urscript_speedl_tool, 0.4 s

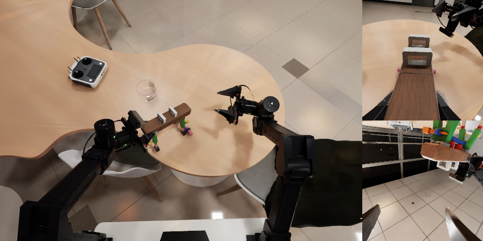R 150 691 460, -98 -6 20, -20 1 -98, 83. L -124 720 357, 75 36 55, 60 -3 -80, 52. Camera 877, -1 88 48, 100 1 0

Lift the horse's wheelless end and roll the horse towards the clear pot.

speedl(in_tool([0.000, 0.000, 0.000, 0.00, 0.00, 0.00]), a=5) # right
rq_move(12) # right
speedl(in_tool([-0.025, 0.105, -0.069, 0.62, 0.01, -0.24]), a=5) # left
rq_move(116) # left
